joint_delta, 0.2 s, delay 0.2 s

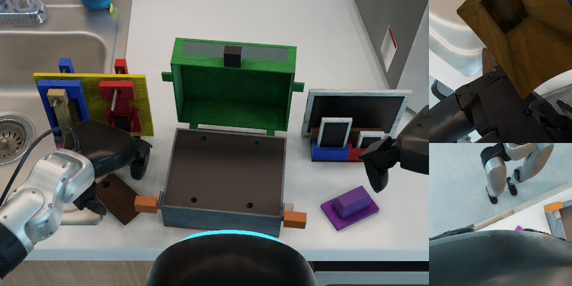R joints -61 -95 63 9 14 -49 20, 260 -199 150, -25 20 -95, 39 92 10, 54, tips -43 49 123, -42 111 117, -61 44 48. L joints -39 65 -48 -6 15 11 -20, 328 156 38, -21 -25 -94, 79 -62 -1, 59, tips 42 51 124, 45 118 118, 60 45 48. Camera -114 -2 757, 59 3 -81, 4 -100 -2

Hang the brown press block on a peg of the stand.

R500500500500500500500506t500500500i500500500 L503494495505507497507506t500501500i500499500
